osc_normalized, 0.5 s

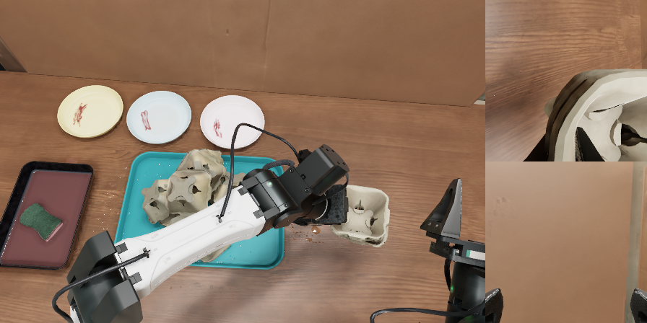R 243 -348 452, 90 -13 41, -17 -98 6, 85. L 304 -228 202, 19 -67 -72, -14 -74 66, 13. Camera 51 -42 847, 47 2 -88, 7 -100 2

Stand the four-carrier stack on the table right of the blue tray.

[0.001, -0.003, -0.005, 0.003, 0.006, -0.003, -0.82, 0.160, -0.207, -0.259, 0.022, -0.006, 0.047, 0.86]
